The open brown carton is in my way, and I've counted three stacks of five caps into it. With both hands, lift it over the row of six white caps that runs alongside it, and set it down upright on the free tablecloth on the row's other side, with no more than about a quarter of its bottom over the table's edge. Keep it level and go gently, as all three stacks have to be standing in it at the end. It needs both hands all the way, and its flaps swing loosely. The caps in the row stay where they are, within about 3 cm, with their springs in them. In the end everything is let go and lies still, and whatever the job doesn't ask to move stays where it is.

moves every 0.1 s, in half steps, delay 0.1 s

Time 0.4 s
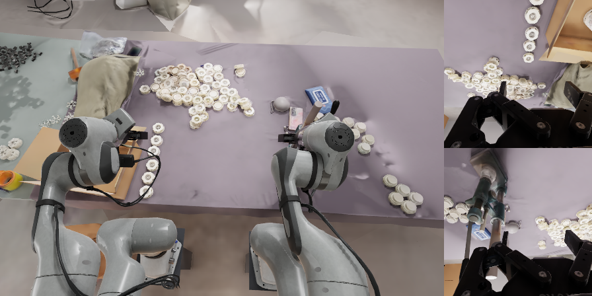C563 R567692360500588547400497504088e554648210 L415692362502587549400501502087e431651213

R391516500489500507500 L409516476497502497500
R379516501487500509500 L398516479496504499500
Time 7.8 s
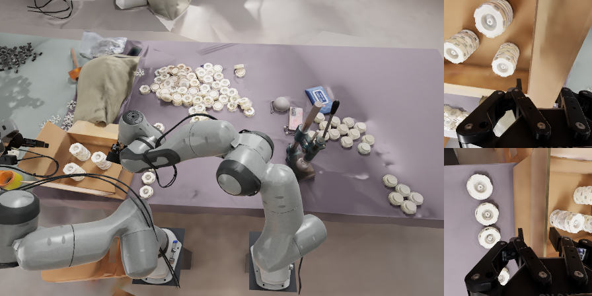C563 R391745360461592494409463515041e519649318 L292742377518593532402514513040e364658273

R500500500500500500464 L499502502500500500465
R500500500500500500473 L499502502500500500475
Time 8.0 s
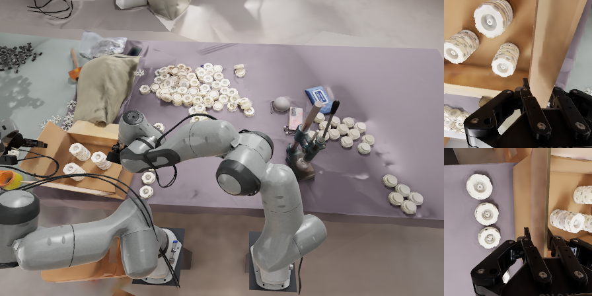C563 R391745360461592494409463515022e519649318 L292742377518593532402514513020e364658273

R500500500500500500483 L499502502500500500485
R499498498500500500493 L499498498500500500494
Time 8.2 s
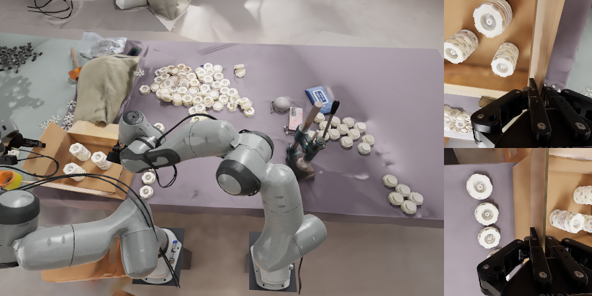C563 R391745360461592494409463515007e519649318 L292742377518593532402514513006e364659273

R500496494500500500495 L502496494500500500495
R496490484 L501490484
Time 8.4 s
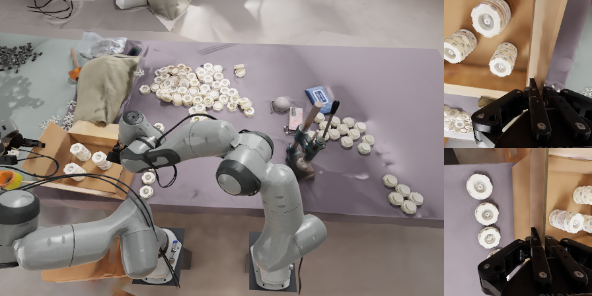C563 R391745360461592494409463515004e519649318 L292742377517593532402514513004e364659272

R496484474 L499484475
R493474467 L495474467
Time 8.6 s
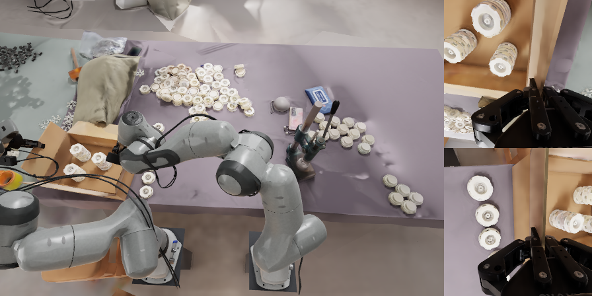C563 R391745359462592494408463515004e519649318 L292742377517593532402514513004e364658272

R495470467 L497470468
R496462474 L498460472
